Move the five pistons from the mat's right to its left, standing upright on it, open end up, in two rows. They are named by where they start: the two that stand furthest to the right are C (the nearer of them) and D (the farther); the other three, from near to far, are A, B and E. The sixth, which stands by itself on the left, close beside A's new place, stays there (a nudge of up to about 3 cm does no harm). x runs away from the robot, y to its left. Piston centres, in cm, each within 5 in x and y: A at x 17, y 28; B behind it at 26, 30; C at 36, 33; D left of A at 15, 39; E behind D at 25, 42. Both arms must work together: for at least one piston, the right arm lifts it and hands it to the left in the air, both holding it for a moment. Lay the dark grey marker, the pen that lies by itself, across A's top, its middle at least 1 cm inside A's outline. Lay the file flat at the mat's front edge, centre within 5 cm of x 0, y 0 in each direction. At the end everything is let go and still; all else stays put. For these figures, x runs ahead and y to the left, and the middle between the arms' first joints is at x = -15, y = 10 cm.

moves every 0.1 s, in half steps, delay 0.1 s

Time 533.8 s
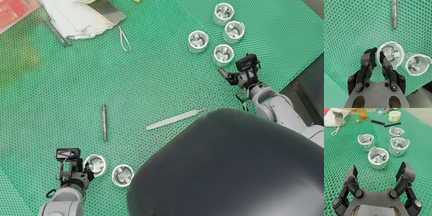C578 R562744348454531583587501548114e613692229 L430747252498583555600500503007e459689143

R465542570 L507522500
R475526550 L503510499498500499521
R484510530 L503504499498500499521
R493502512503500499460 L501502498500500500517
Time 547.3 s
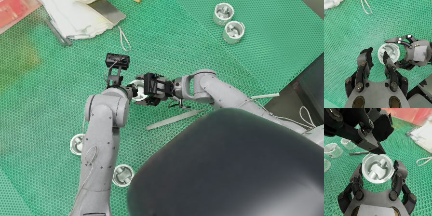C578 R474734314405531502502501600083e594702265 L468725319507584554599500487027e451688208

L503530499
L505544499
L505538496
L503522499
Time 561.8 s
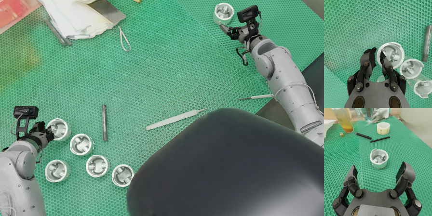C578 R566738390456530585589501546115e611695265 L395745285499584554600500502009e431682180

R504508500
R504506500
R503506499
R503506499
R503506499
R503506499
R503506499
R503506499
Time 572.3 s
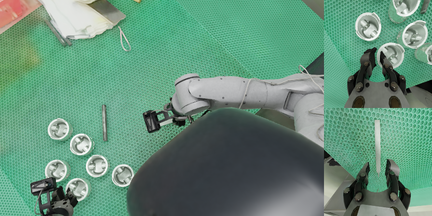C578 R508741293483598493469501595046e596685297 L415744230485584552596500529008e441660125

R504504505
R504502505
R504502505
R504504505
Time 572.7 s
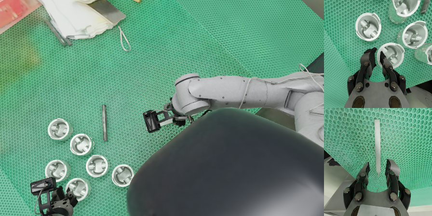C578 R509741293483598493469501595046e597684298 L415744230485584552596500529008e441660125

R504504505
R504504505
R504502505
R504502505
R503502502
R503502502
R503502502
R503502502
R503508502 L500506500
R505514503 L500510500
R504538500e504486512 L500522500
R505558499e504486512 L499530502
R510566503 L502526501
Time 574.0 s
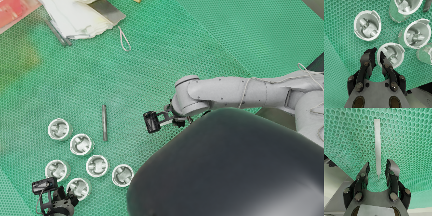C578 R509746293483598493469501595046e597683298 L415748230485584552596500528008e441661126

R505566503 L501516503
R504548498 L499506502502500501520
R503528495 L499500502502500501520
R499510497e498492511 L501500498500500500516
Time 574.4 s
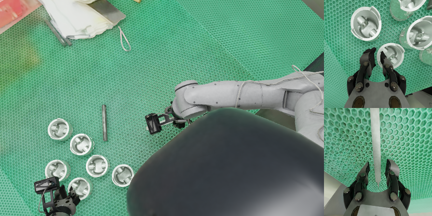C578 R510757294484598494470501595046e596683298 L415750231484584552596500528018e442663127

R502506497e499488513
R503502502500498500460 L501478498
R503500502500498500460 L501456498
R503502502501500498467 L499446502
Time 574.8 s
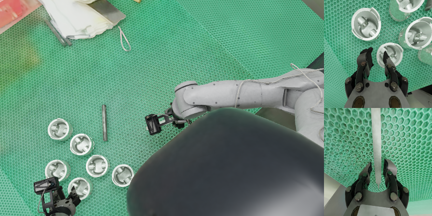C578 R509757293483598493469501595026e596682300 L416748231485584552596500528027e441662126

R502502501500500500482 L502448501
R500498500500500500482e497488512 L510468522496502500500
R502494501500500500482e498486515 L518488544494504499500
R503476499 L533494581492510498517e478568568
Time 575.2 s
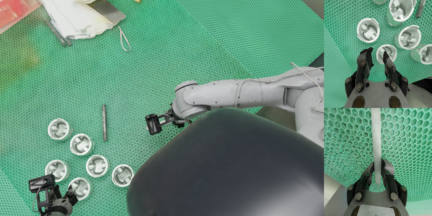C578 R510757293483598493469501595019e596681300 L417740233485585550596500528027e439660128

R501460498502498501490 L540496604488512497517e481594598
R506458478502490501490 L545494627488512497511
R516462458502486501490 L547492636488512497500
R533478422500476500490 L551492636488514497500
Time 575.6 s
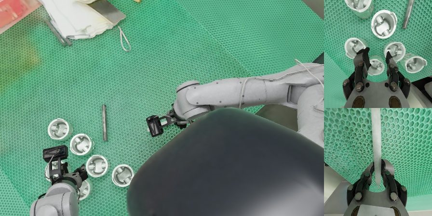C578 R511751291484598493465501594019e598679302 L425740252490590542598501521043e435676147

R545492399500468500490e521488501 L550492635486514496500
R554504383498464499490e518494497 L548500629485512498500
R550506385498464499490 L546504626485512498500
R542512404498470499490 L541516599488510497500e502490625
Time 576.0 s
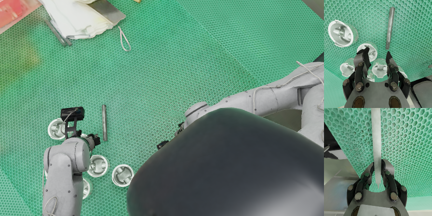C578 R519749272485598491446500584019e602678301 L435741278496595532599500512044e435686178

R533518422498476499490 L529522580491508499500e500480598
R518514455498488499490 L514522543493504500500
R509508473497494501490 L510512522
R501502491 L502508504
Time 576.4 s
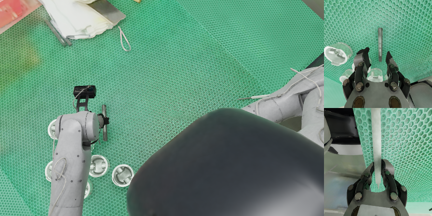C578 R525752259487599488435501576019e603679299 L440744292498596527600500507044e436684196

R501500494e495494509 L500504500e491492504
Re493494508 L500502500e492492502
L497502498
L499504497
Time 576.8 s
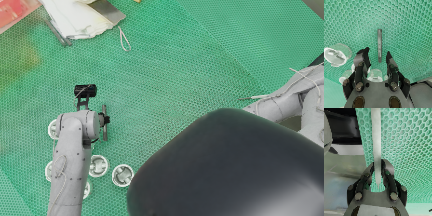C578 R525753258487598488435501576019e602679300 L441744292498596527600500507044e435683197

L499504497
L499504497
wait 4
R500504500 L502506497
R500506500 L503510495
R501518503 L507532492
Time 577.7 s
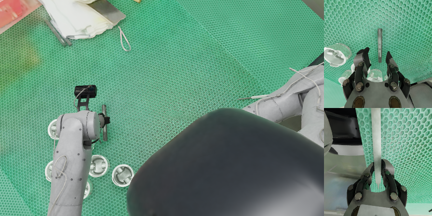C578 R525753258487598488435501576019e602679300 L441745292498596526600500507044e435683197

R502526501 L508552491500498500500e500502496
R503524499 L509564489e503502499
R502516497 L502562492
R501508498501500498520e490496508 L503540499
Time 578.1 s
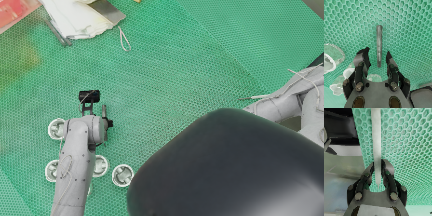C578 R525756259487598488435500576019e602679300 L441755291498596527600500508044e436684196

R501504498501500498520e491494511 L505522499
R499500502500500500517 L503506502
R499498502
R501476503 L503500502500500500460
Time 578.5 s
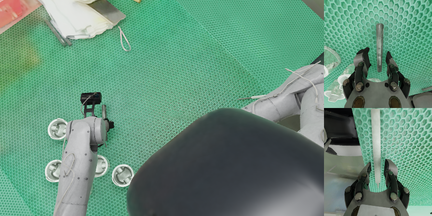C578 R525757258487598488435501576037e601679301 L442760290498596526600500508044e437685196

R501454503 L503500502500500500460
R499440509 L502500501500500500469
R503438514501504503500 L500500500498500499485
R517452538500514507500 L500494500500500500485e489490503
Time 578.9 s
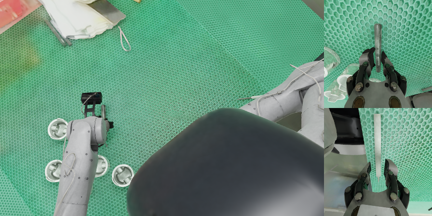C578 R526747258487598487435502576038e603675302 L442760290498596526600500508016e437685196

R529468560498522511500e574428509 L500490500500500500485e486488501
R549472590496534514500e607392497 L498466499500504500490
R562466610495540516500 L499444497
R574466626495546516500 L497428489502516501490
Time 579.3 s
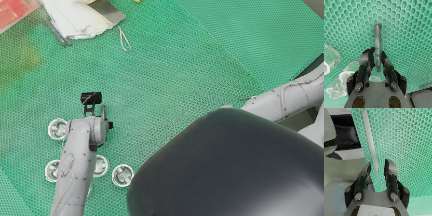C578 R530739270474595486450499586038e617660302 L442756289498597525600500507016e434683195

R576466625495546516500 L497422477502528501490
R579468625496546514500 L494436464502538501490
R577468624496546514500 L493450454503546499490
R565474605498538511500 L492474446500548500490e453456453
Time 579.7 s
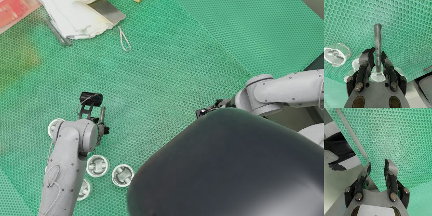C578 R542732291456589490479500598038e634635293 L442743283504597525599500484016e428678190

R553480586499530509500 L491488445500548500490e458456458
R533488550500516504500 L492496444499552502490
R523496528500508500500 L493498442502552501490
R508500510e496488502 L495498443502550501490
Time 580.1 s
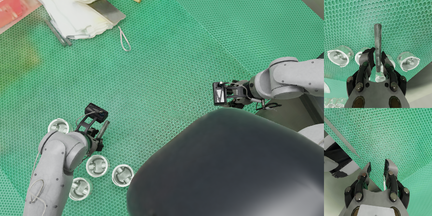C578 R550728305450586497496501600038e638624286 L441741272514597522586500448016e420670181

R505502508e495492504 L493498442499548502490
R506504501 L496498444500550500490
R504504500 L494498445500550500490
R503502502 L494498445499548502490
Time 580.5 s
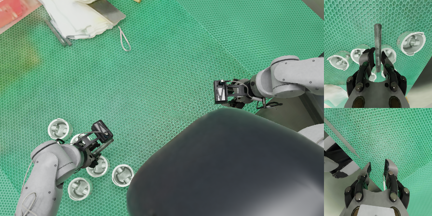C578 R551728306449586497497501600038e638623286 L441741260521596516561500420016e417665174

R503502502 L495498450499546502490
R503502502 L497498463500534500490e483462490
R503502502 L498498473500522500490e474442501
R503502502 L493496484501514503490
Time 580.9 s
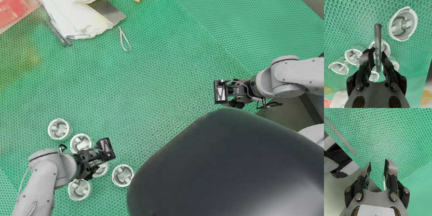C578 R551728306449586498497501600038e638623286 L441741251525596509536499407016e415660170

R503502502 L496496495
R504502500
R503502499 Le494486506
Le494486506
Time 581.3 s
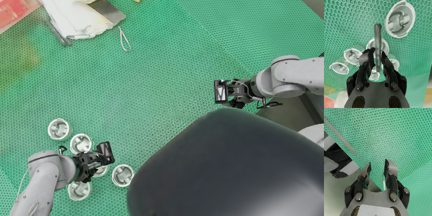C578 R551728306450586498497501600038e638623286 L440741250525597508532500405016e413656170

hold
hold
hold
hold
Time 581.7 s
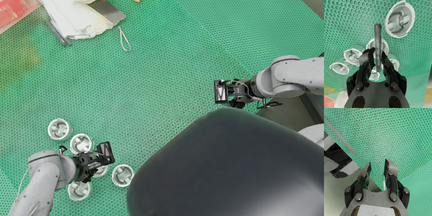C578 R551728306450586498497501600038e638623286 L440741250524597508532500405016e412654171

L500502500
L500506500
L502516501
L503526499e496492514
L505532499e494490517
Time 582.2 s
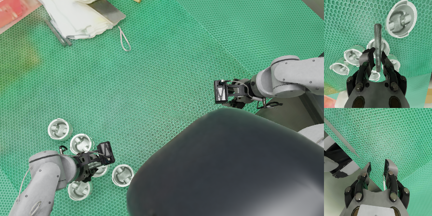C578 R551728306450586498497501600038e638623286 L440743250524597509532501405016e412655172

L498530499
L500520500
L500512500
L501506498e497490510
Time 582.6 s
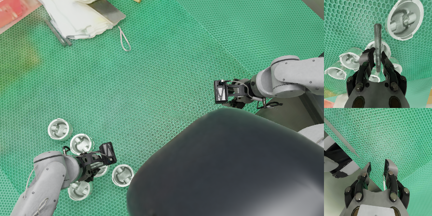C578 R551728306450586498497501600038e638623286 L441747250524597509532500405016e412654174

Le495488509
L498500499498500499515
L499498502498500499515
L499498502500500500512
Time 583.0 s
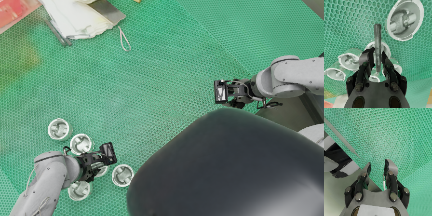C578 R551728306450586498497501600038e638623286 L441748250525597508532500405022e411652175

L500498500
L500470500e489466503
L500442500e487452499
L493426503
